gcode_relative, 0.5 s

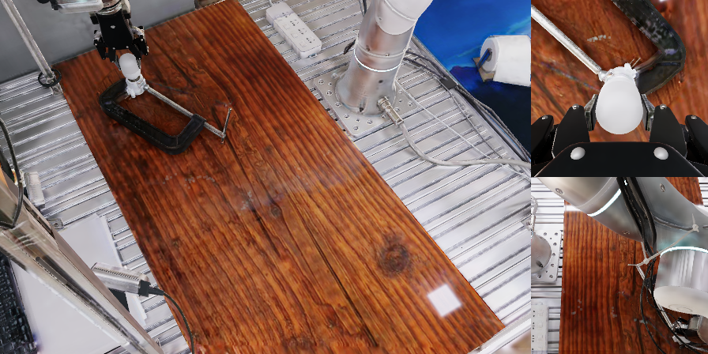R 561 -303 110, 0 -1 -100, 95 -33 0, 46. Camera 644 588 1015, -24 -42 -88, -89 46 2

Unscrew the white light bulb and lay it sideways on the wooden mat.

G91 G1 X0.3 Y-0.1 Z21.6 A0.1 B-0.1 C8.8 S30.3
